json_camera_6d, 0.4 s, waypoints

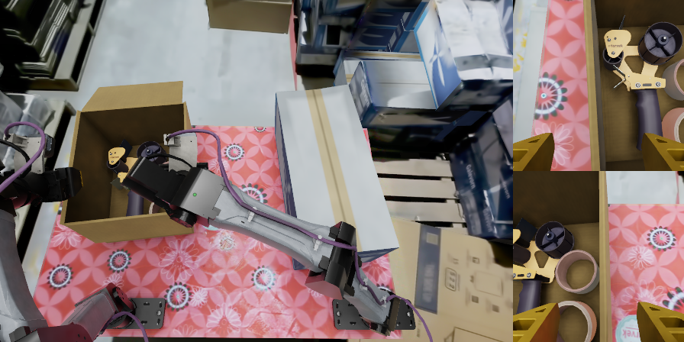R -161 -4 687, -20 -33 92, 98 -5 19, 47. L -427 16 670, -2 -16 99, 100 -6 1, 53. Camera 850, 2 -43 -90
{"right": {"position": [-0.161, -0.004, 0.687], "rotation": [0.021, -0.943, -0.333, 0.980, -0.047, 0.195], "gripper": 0.047}, "left": {"position": [-0.427, 0.016, 0.670], "rotation": [-0.054, -0.986, -0.156, 0.998, -0.057, 0.012], "gripper": 0.053}}

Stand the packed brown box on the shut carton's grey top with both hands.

{"right": {"position": [-0.160, -0.007, 0.696], "rotation": [0.011, -0.936, -0.351, 0.987, -0.047, 0.154], "gripper": 0.046}, "left": {"position": [-0.434, -0.004, 0.678], "rotation": [-0.098, -0.954, -0.283, 0.994, -0.108, 0.019], "gripper": 0.054}}
